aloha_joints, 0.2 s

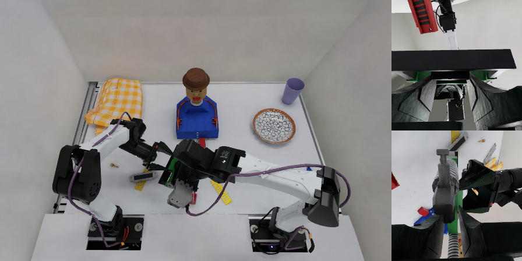R joints 69 85 77 -45 -5 -94, 161 58 211, 12 60 -79, 23 76 61, 20. L joints -13 94 59 -70 67 -64, 189 88 184, -31 -87 -39, 91 -39 16, 52. Camera -139 -17 935, 53 2 -85, 1 -100 -2
[-0.230, 1.646, 1.037, -1.216, 1.163, -1.112, 0.54, 1.212, 1.477, 1.346, -0.790, -0.086, -1.639, 0.21]

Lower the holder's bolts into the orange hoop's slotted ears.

[-0.230, 1.646, 1.037, -1.216, 1.162, -1.112, 0.11, 1.211, 1.478, 1.348, -0.788, -0.086, -1.639, 0.50]
